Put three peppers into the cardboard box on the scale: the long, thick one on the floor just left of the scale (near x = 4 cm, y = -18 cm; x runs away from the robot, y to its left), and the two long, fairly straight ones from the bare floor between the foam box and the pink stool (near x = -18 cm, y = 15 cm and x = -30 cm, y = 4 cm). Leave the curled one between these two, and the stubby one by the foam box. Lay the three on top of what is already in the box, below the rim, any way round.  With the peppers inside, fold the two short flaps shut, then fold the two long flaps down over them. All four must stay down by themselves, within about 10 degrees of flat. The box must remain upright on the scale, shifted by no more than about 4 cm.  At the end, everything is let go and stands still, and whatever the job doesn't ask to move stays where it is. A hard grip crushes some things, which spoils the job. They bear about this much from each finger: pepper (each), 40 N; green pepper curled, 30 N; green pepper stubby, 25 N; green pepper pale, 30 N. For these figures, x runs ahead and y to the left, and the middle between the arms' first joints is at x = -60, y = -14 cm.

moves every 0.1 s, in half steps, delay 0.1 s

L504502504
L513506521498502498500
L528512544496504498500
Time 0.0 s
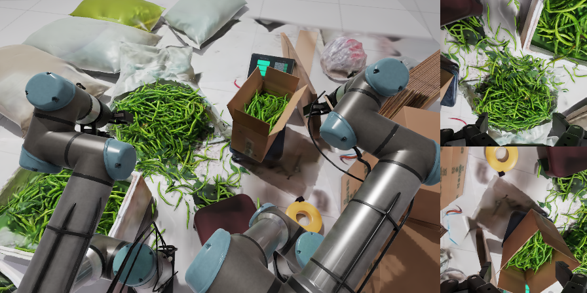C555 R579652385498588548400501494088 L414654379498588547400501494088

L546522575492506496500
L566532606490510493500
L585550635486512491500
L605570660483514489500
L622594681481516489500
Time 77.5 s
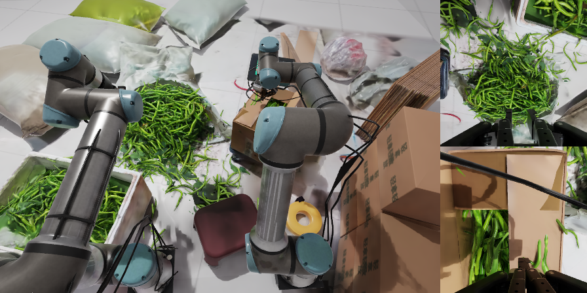C555 R551717470507599512415500552001 L405658410498589545400500495025

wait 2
R555476477
R671432417
R769394346
R742404357
R681430384
R644444392
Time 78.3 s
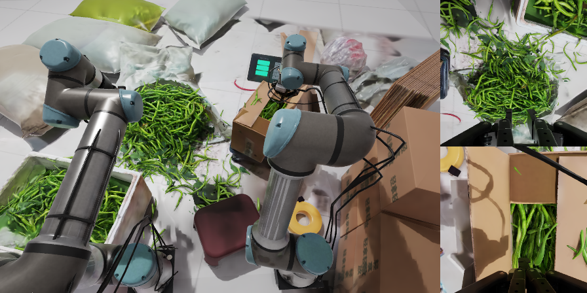C555 R575707458507599512415500552001 L405658410498589545400500495025

R592466425
R561476447
R536486470
R517492485
R508496492
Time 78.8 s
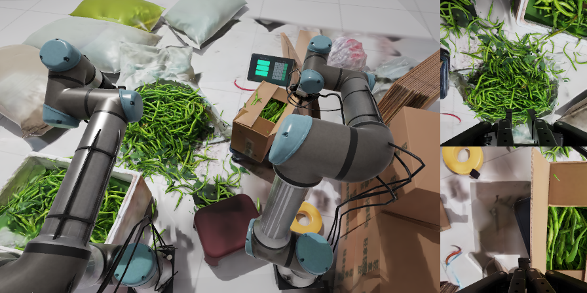C555 R589702447507599512415500552001 L405658410498589545400500495025

R504496496
hold
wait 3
R498512502
R496522504
R494534504
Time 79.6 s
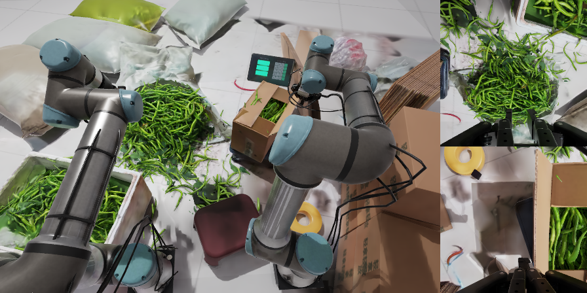C555 R590702446507599512415500552001 L405658410498589545400500495025

R494542506
R492548506
R492548506
R488546507
R483544509
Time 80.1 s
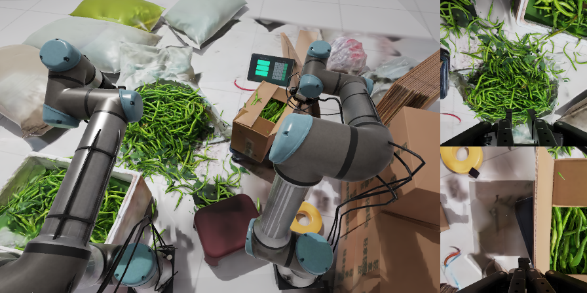C555 R589707447507599512415500552001 L405658410498589545400500495025

R477538513
R473534517
R469526518
R465520522
R463514524
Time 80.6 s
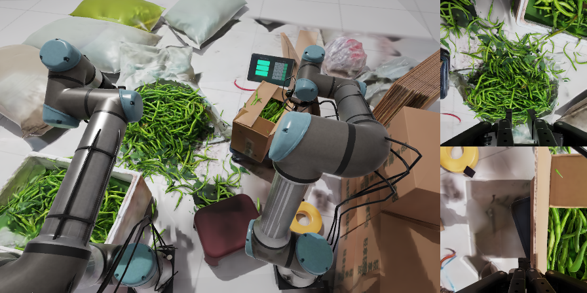C555 R586712448507599512415500552001 L405658410498589545400500495025

R461510526
R461508526
R461508526
R461508526
R461508524
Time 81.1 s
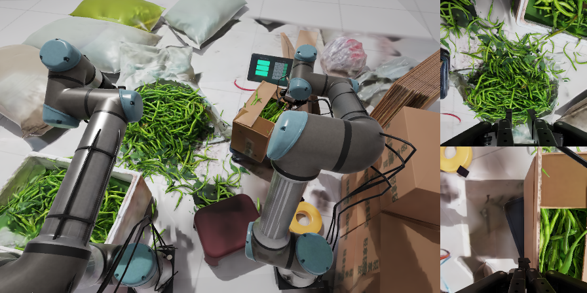C555 R580714452507599512415500552001 L405658410498589545400500495025

R461508526
R459508526
R459508526
R459508526
R461508524
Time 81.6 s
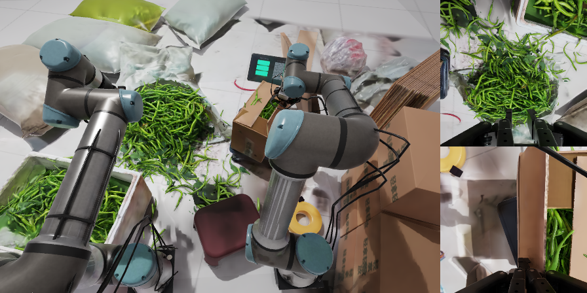C555 R574714456507599512415500552001 L405658410498589545400500495025

R461508524
R461508524
R461508526
R461510524
R463514524
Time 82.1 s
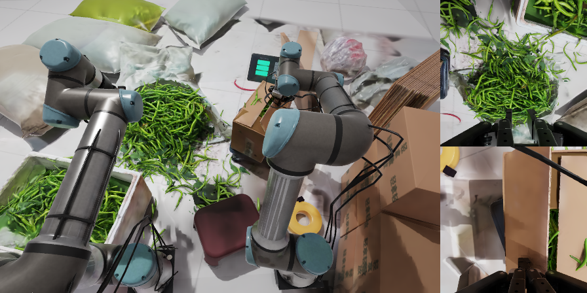C555 R568715459507599512415500552001 L405658410498589545400500495025

R465520522
R467526520
R471532518
R471534518
R473538517
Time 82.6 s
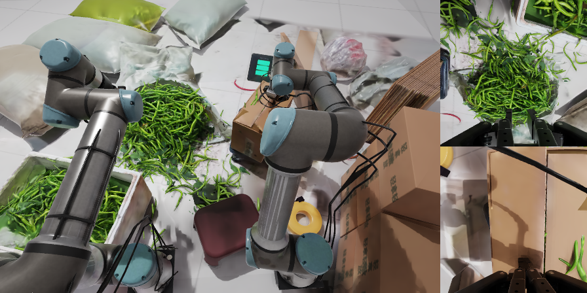C555 R563718462507599512415500552001 L405658410498589545400500495025

R475538517
R481530513
R485530511
R487530509
R492528508
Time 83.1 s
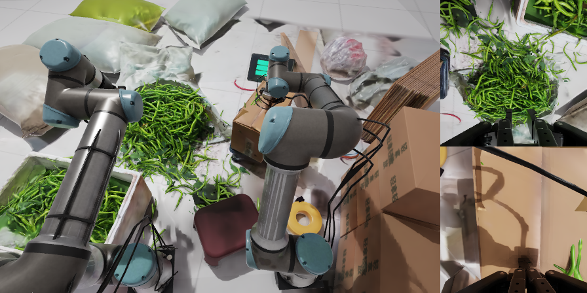C555 R560723464507599512415500552001 L405658410498589545400500495025

R494524506
R496518502
R496502502
R498486500
R498472500500500500540
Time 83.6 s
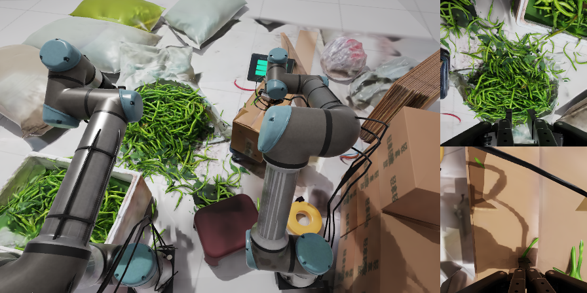C555 R560725465507599512415500552001 L405658410498589545400500495025

R498460500500500500540
R498452502502500500540
R498452502500500500540
R498462502500500500540
R498474502500500500540
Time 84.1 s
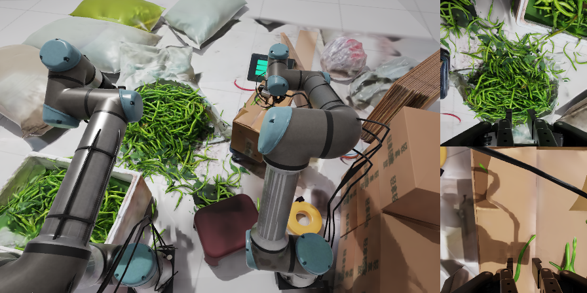C555 R560720464507599512415500552035 L405658410498589545400500495025

R498484502500500500540
R498492502502500500540
R498496502502500500537
R498496502502500500522
R498498500500500500510
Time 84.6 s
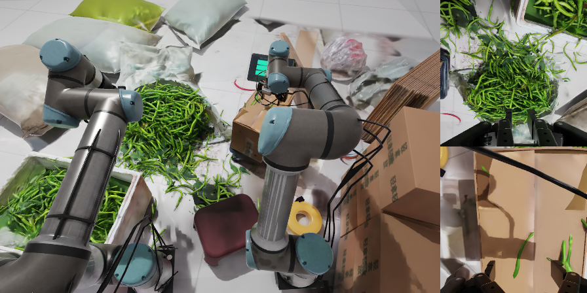C555 R559717465507599512415500552079 L405658410498589545400500495025

R498500500500500500508
hold
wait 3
R495482486502500498500
R477430453508496494500
R453368401515494489500
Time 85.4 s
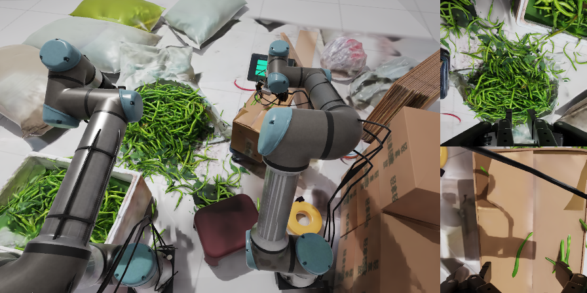C555 R559716464507599512415500552088 L405658410498589545400500495025

R434314348523490485500
R443342365521492487500
R441334339523490487500
R447350335525492487500
R456376351521492489500
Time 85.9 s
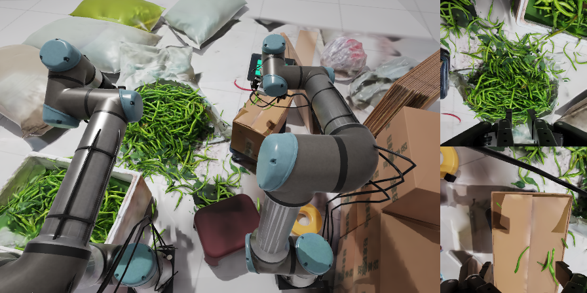C555 R551694446513597522413500549088 L405658410498589545400500495025

R470412388516496493500
R482448429510496495500
R492474462506498498500
R495488482
R498494492
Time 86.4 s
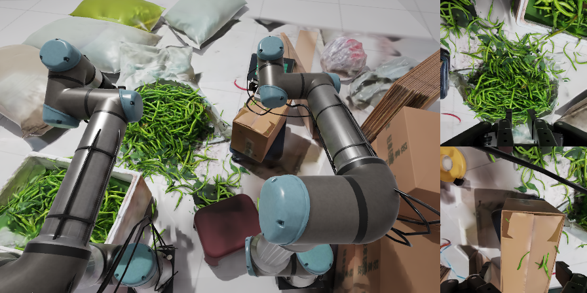C555 R546681430515594530411500546088 L405658410498589545400500495025

hold
hold
hold
hold
hold
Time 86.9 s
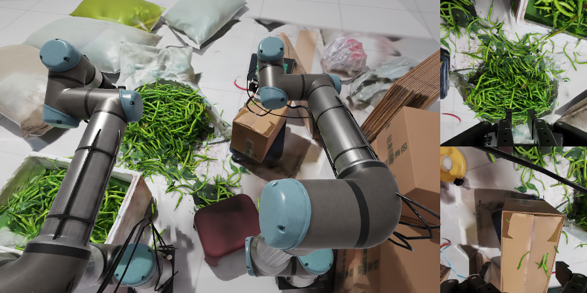C555 R546680430515594531411499546088 L405658410498589545400500495025

hold
hold
hold
hold
hold
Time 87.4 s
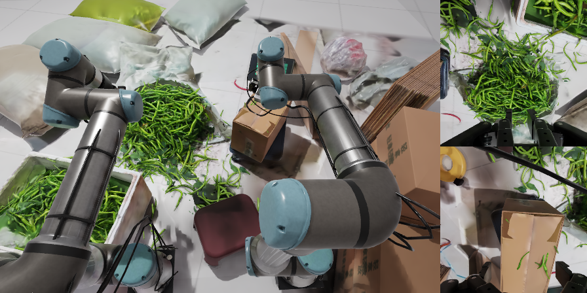C555 R546680430515594531411499546088 L405658410498589545400500495025

hold
hold
hold
hold
hold
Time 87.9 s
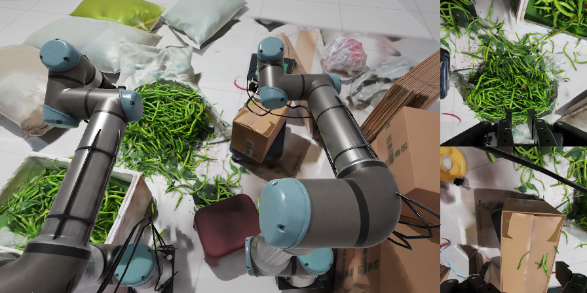C555 R546680430515594531411499546088 L405658410498589545400500495025

done
